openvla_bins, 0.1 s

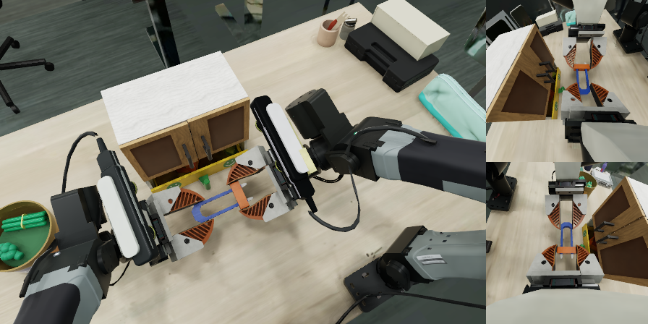R -3 62 576, -80 46 39, -42 -89 18, 53. L -81 96 563, 73 -22 65, 42 89 -17, 35. Camera 659, 0 -46 -89

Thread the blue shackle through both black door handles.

129 128 128 128 127 129 91 128 128 128 128 128 128 49
